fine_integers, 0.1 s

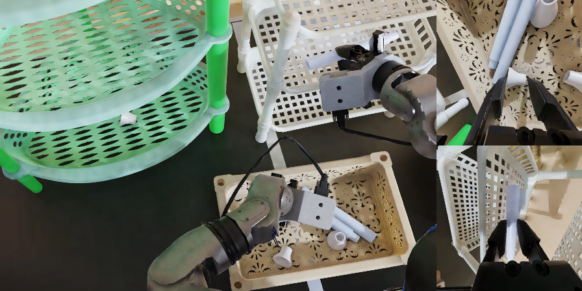R 398 -74 226, 78 22 -58, 57 12 81, 16. L 229 27 23, 5 -35 -94, -87 45 -21, 34. Camera 41 207 848, 37 -9 -92, -22 -98 1
39844,-7408,22617,14864,18824,9934,1599,22907,2736,2279,14975,-25612,4965,3401

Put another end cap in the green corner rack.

42496,-7512,22025,14888,18527,9821,0,22410,2205,1781,14709,-25663,4987,0
